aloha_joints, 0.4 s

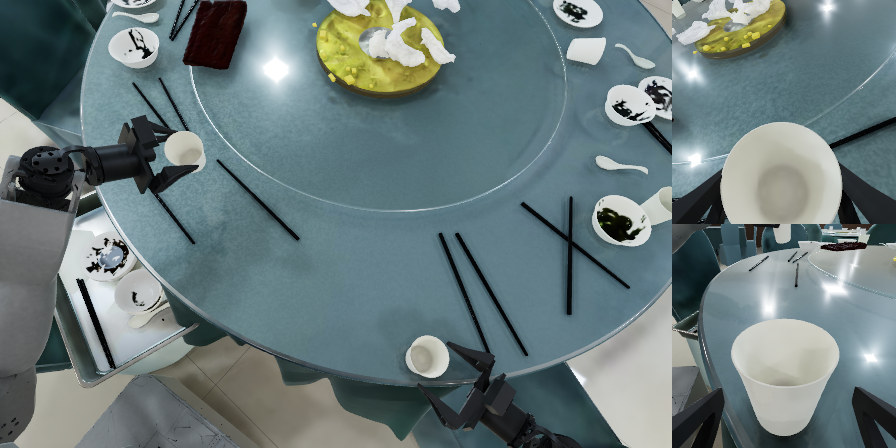R joints -35 -63 54 68 -63 21 79, 574 -369 44, 10 98 -19, 100 -10 1, 87. L joints 5 -2 9 -118 -43 41 59, 613 219 139, 84 -29 -46, -45 -85 -28, 67. Camera 421 -213 737, 36 19 -91, 57 -82 5
[0.096, -0.028, 0.157, -2.065, -0.752, 0.709, 1.033, 0.74, -0.608, -1.105, 0.934, 1.188, -1.095, 0.365, 1.385, 0.97]

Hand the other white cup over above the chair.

[-0.117, -0.060, 0.058, -2.221, -0.834, 0.596, 0.659, 0.29, -0.606, -1.083, 0.941, 1.216, -1.079, 0.356, 1.348, 0.53]
